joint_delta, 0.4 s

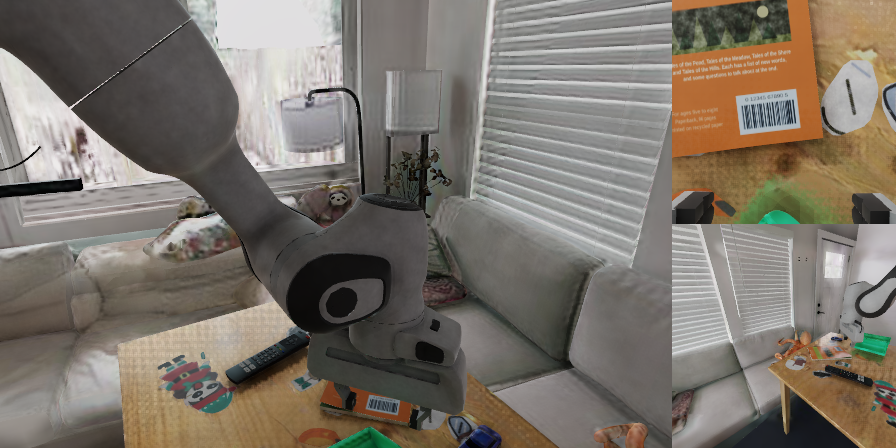R joints -16 40 13 -108 -17 145 4, 621 -35 49, -2 -2 -100, 75 -66 0, 77. Camera 430 -427 474, 30 89 -36, 95 -33 -2

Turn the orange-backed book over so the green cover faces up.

R490502513466488547467501
